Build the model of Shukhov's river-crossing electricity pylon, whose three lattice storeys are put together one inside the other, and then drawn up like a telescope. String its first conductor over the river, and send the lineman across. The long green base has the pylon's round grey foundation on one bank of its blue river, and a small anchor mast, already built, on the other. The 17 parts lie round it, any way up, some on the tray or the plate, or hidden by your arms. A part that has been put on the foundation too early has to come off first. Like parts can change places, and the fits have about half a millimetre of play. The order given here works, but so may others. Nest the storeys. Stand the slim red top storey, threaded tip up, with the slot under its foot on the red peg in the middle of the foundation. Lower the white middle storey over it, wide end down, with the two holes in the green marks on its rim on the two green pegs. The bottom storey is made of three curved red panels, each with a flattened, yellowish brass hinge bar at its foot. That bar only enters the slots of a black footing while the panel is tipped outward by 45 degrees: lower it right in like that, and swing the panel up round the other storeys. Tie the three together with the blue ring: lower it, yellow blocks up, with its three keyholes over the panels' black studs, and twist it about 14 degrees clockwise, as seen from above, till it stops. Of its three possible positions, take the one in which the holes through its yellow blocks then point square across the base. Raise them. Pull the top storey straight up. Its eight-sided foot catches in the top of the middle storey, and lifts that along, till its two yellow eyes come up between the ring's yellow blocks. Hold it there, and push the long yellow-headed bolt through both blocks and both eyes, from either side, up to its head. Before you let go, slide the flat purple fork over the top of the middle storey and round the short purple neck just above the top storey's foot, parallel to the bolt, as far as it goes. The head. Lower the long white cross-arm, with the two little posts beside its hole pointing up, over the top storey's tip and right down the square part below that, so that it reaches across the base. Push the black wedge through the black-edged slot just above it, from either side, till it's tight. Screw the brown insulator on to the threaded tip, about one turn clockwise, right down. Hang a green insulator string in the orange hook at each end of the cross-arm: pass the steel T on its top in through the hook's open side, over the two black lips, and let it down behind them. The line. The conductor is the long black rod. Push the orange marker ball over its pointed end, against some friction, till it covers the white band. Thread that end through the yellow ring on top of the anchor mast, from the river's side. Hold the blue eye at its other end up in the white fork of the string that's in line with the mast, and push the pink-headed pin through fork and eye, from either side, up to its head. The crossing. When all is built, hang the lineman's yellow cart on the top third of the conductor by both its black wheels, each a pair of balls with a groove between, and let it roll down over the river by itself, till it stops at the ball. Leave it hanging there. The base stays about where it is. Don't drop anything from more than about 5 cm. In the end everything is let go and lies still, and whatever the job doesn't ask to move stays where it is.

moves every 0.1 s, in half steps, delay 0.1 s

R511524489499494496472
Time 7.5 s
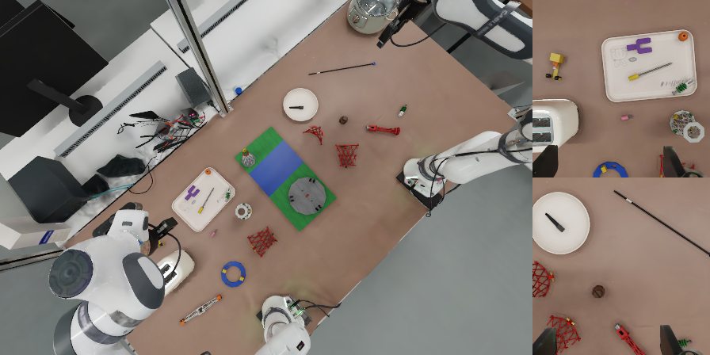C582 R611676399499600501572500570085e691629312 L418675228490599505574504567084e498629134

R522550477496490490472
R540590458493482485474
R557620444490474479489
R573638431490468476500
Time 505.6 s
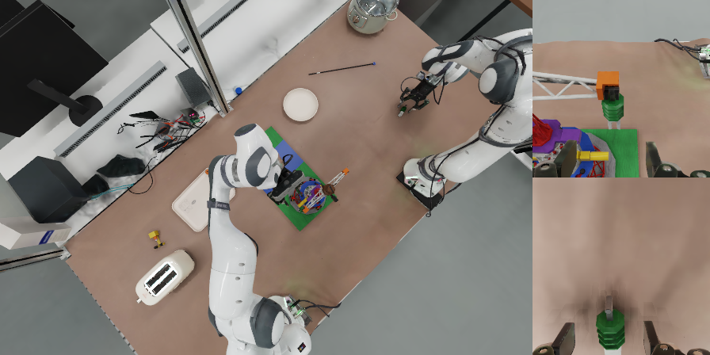C582 R697791386472587459583501445059e689641341 L527708256547571448426499433058e486656177

hold
R503502500
R504502501
R504502501
R504502501
R504502501
R504502501
R504502501
R504502501
R504502501
R503502500500500497460
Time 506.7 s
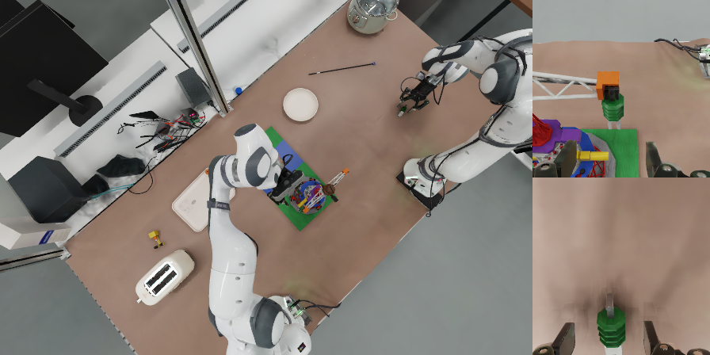C582 R697791386472587459583501445059e689641341 L527708256547571448426499433058e486656177

R503502500500500497460
R503502500500500497460
R501502499499500499460
R503502497499500499473
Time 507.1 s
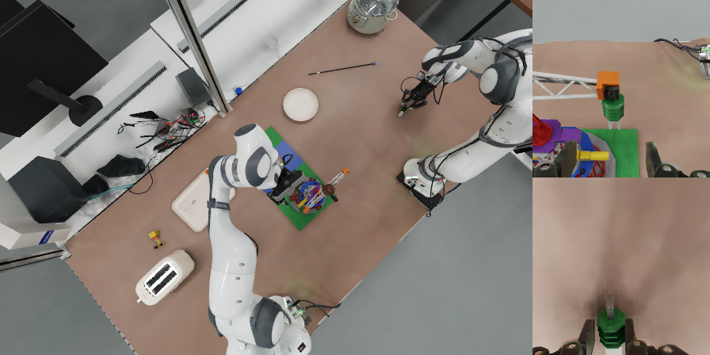C582 R697791386472587459583500445023e689641341 L527708256547571448426499433058e486656177

R503502497500500500477
R503502497500498500477
R503502497500498500477
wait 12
R500474497
R499446499
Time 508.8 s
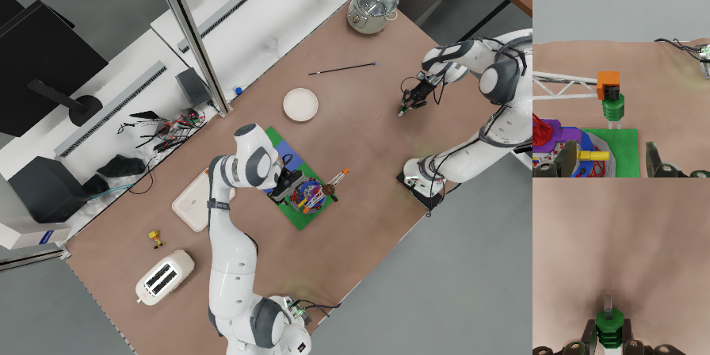C582 R697791386473587459584500445023e689640340 L527708256547571448426499433058e486656177

R476422499503492506490
R446402498509490514490
R404398496516480524490
R375404488520472531490
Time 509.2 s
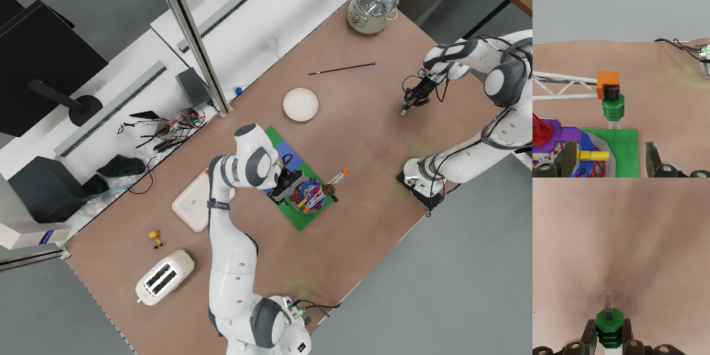C582 R695784387476588459588502452023e691637335 L527708256547571448426499433058e486656177

R347410477525460538490
R331414473530448543490
R324416469535442548490
R318416466536440552490
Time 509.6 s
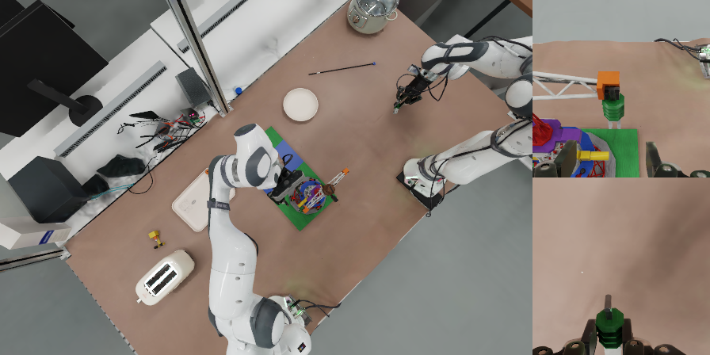C582 R674775383471588462595521477023e696631324 L527708256547571448426499433058e486656177

R320412459536440555490
R322410453538438556490
R329406443538438556490
R334404436539436557490
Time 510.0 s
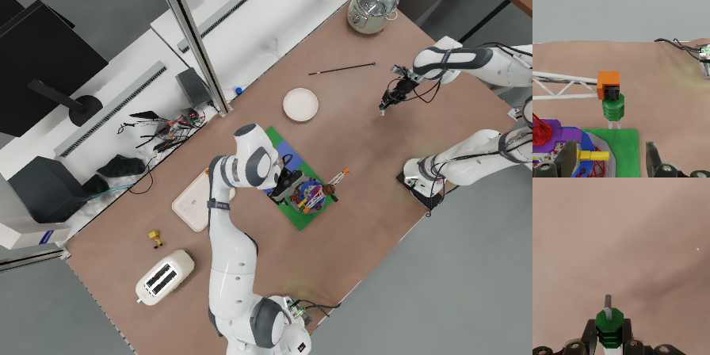C582 R649766376463586465589544515023e700628315 L527708256547571448426499433058e486656177

R339402425539436557490
R345400416539436557490
R353398405538436559490
R360396397538436559490
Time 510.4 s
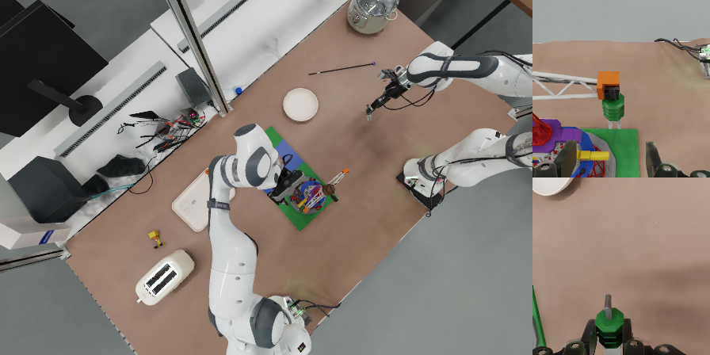C582 R626756365454582465563557552023e705627307 L527708256547571448426499433058e486656177

R371394386538438559490
R379394380536438557490
R391394369535440559490
R399394363535442559490
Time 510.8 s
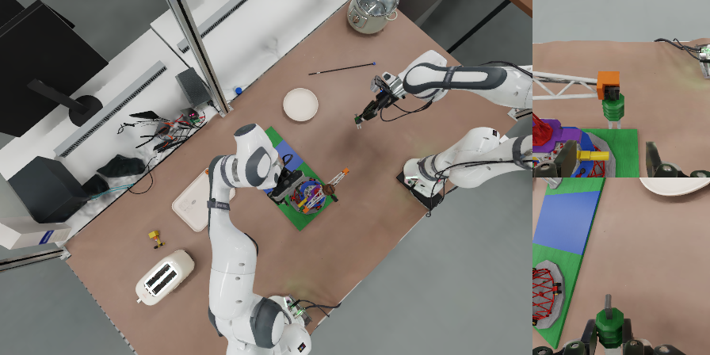C582 R608745347447576462525557578023e711626302 L527708256547571448426499433058e486656177

R412394356533444557490
R420396350533446557490
R433396343531448558490
R440396338529450556490
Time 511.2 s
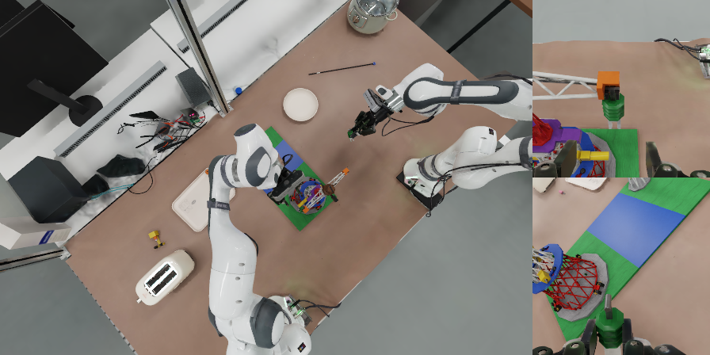C582 R596735326442569456486545588023e719627298 L527708256547571448426499433058e486656177

R451398335528452555490
R458398334526454553490
R468400332523456553490
R475402331523458553490
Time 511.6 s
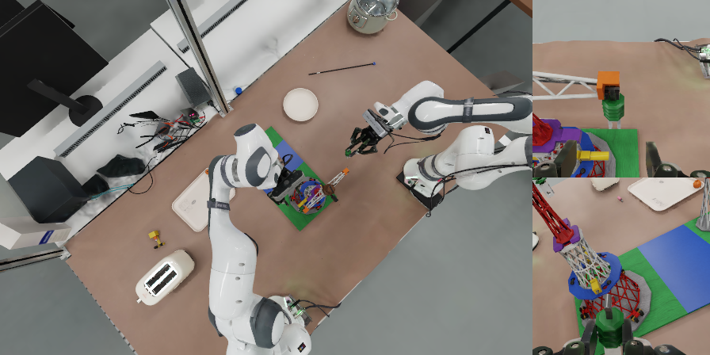C582 R589725301439562450454525585023e726629297 L527708256547571448426499433058e486656177

R482408340521462551490
R485412349519466546490
R476426407513476535490
R461438460507484527490
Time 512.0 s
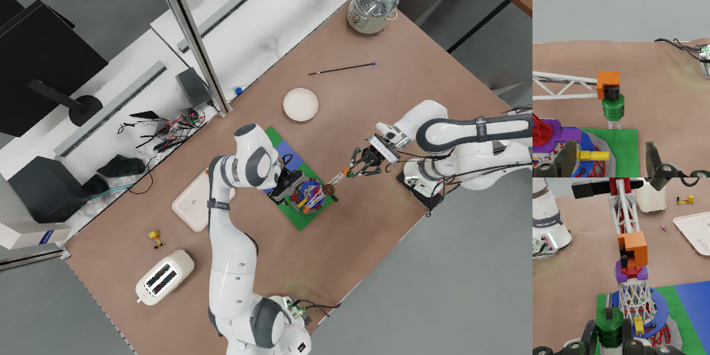C582 R587718281439556445437507577023e731630297 L527708256547571448426499433058e486656177

R463448495500494520490
R462452505496498516490
R467458502493500510490
R470462499493500507490
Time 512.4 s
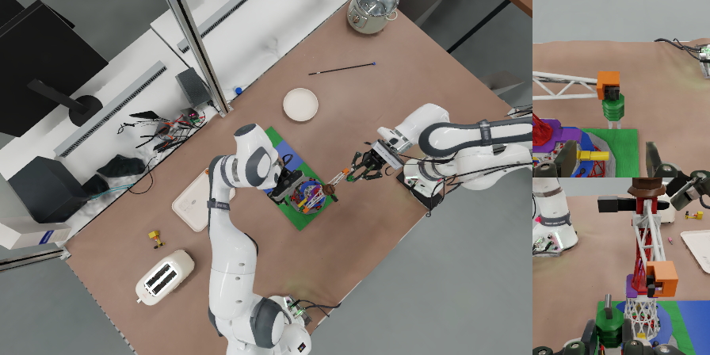C582 R586715278438555444433499574023e732630297 L527708256547571448426499433058e486656177

R472464498493500507490
R472464498493500507490
R475470498493500507490
R482480499496500504490
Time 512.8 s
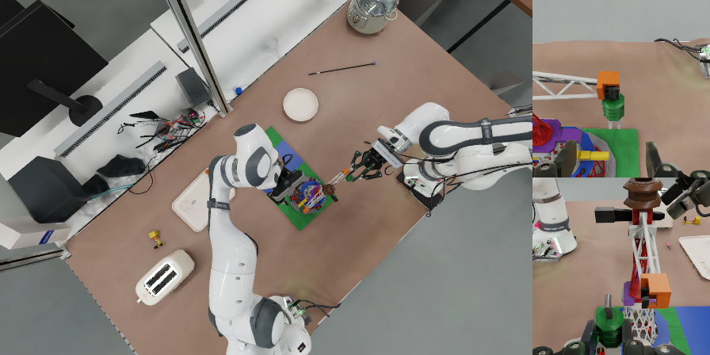C582 R584712278437553443433499574023e731630297 L527708256547571448426499433058e486656177

R490492499
hold
R503502497
R506502497
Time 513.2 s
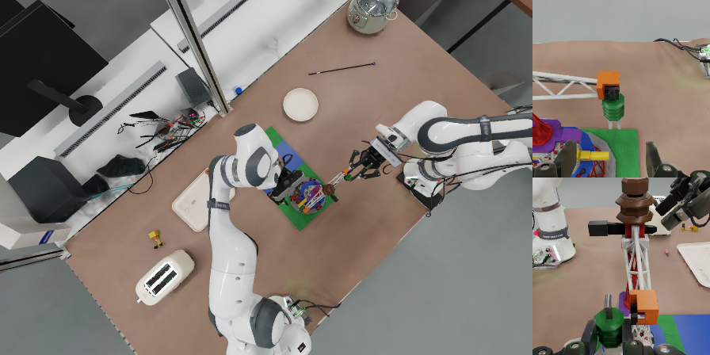C582 R581711278436551442433499574023e729629297 L527708256547571448426500433058e486656177

R506502497
R506502497
R504502499
R504500501
R504500501
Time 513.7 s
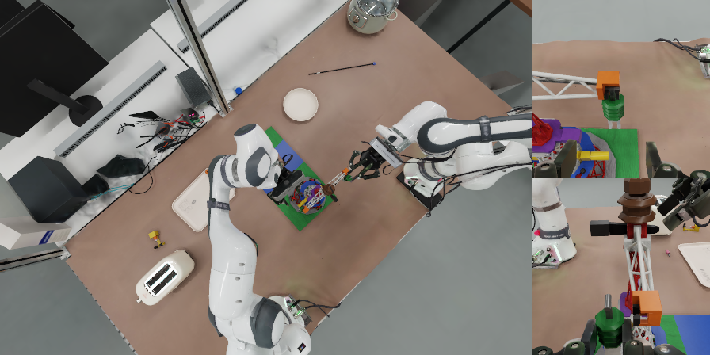C582 R581711278436551442433499574023e729629297 L527708256547571448426500433058e486656177

R504500501
R504500501
R506500500
R506500500
R506500500
R506500500
R504500501
R503498500
R503498500
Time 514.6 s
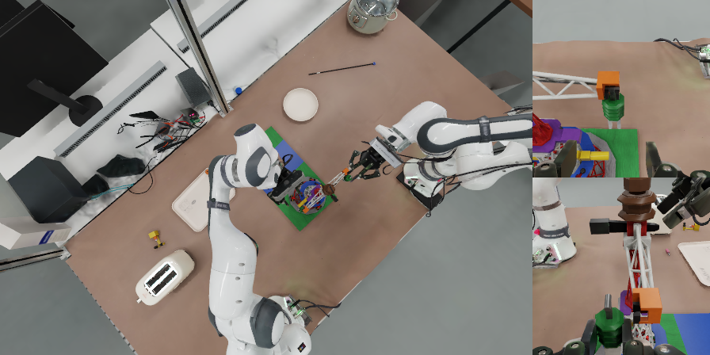C582 R582711278436551442433499574023e729629297 L527708256547571448426500433058e486656177

R503496500
R503496500
hold
hold
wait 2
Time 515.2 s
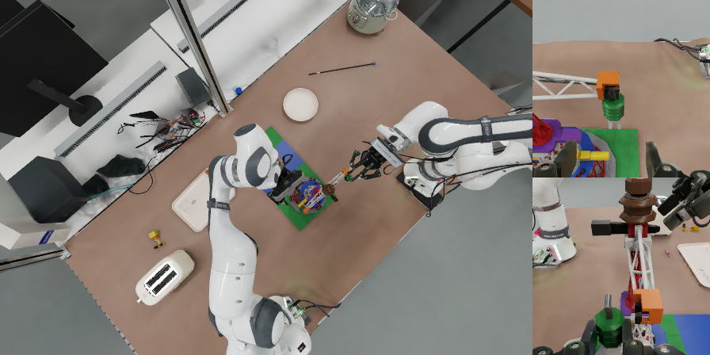C582 R582711278436551443433499574023e730630297 L527708256547571448426500433058e486656177

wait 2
L509476503500496500493
L516452507500490503493
L528414514501482504493
L537380522502472507500
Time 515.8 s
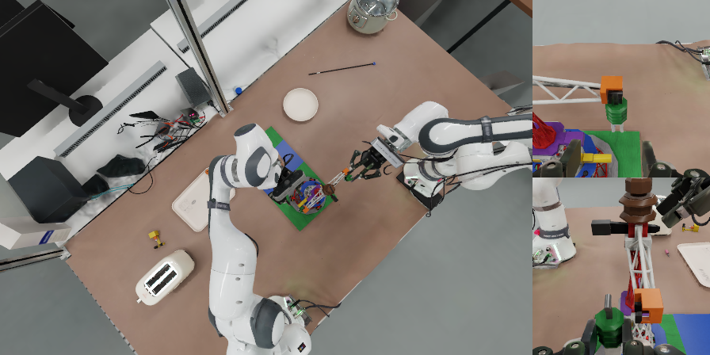C582 R582711278436551443433499574023e730630297 L529705257549571449428500431051e487655176

L553358529503464508500
L563348533503458508500
L573370537503452508500
L578398543504446510500
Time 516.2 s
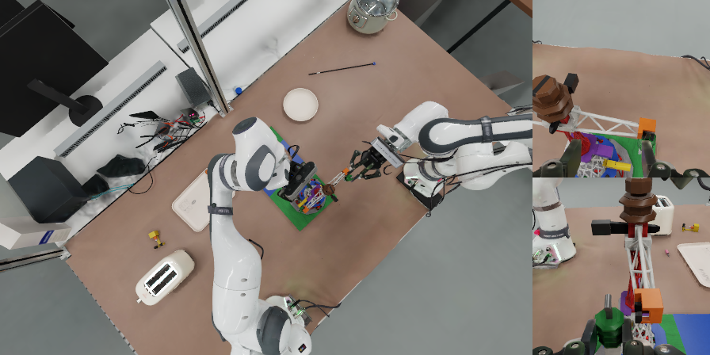C582 R582711278436551443433499574023e730630297 L538685261556574461442501418051e491651174

L573440543503448508500
L566472536500452508500
L541494518499466507500
L520504505496480504500
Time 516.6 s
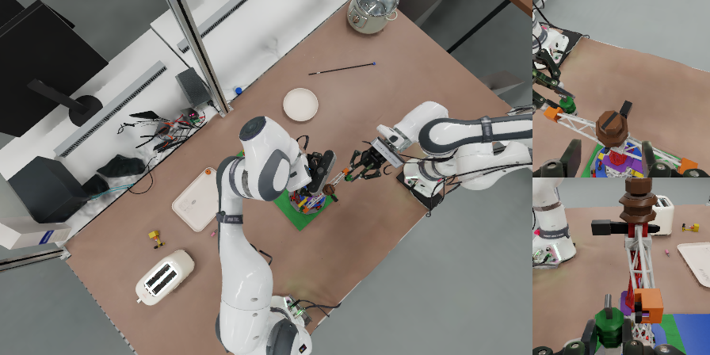C582 R582711278436551443433499574023e730630297 L549677268561576477462503407051e494647170

L501504496496488504500
L493502496496492501500
L494498497496492501500
L496496496496494501500
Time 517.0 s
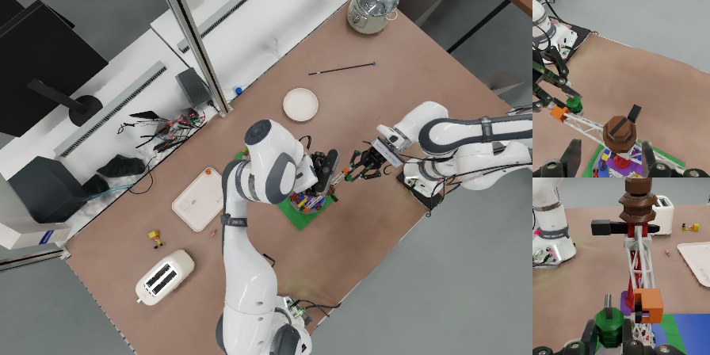C582 R582711278436551443433499574023e730630297 L549678268561576478465502406051e495645168

L499496496
L501496496
L501498496
hold
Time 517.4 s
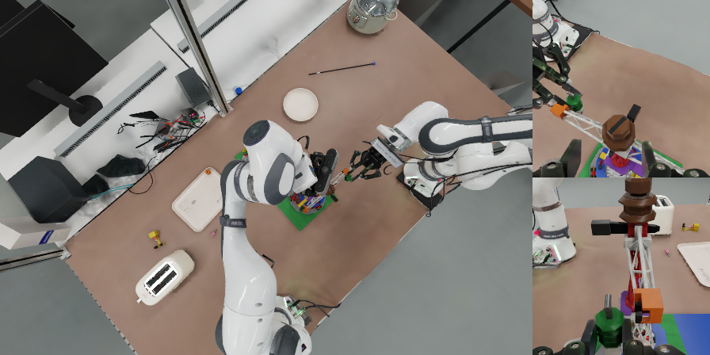C582 R582711278436551443433499574023e730630297 L549677268561577479467500406051e495645168

hold
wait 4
L510508498
L518518493501500499500
L525528491
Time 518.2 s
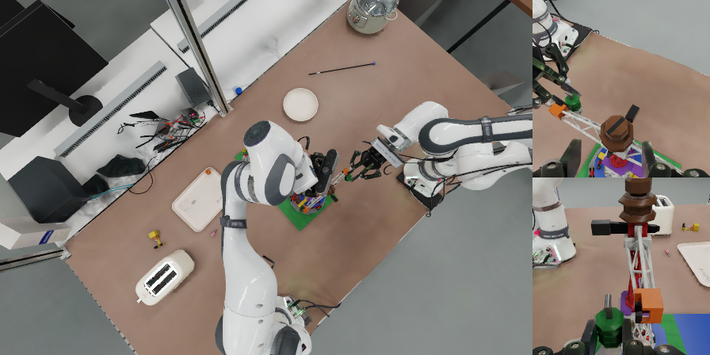C582 R582711278436551443433499574023e730630297 L550678268561576479467500406051e495644167

L527534487503498503500
L518526487
L515522487
L513518487
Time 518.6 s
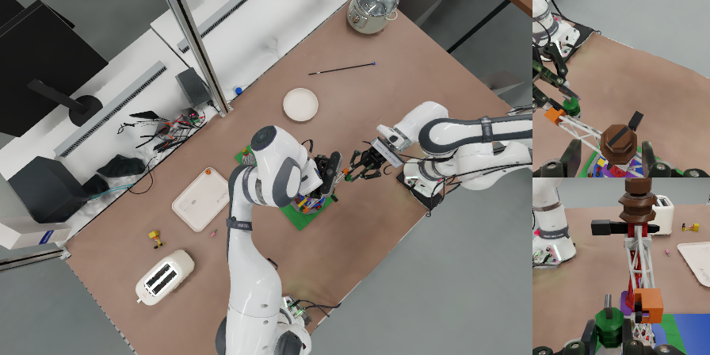C582 R582711278436551443433499574023e730630297 L554682266561577479469499405051e496642164

L513518490506502500500
L508514494506504500500
L508512494506504500500
L508510494506504500500
